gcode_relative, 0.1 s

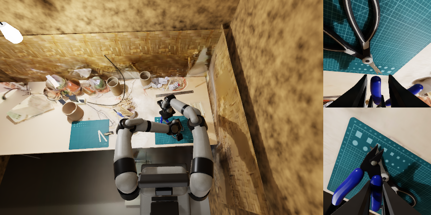R 440 -22 83, -10 11 -99, 50 -85 -15, 16. L 380 -50 75, 27 30 -91, -45 88 16, 29. Camera -12 -2 1251, 42 1 -91, -2 -100 -2

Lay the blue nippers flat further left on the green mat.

T1 G91 G1 X-0.4 Y0.5 Z0.0 A0.1 B0.1 C0.0 S0.0
T2 G91 G1 X0.4 Y0.0 Z-0.5 A-0.1 B0.1 C-0.3 S0.0
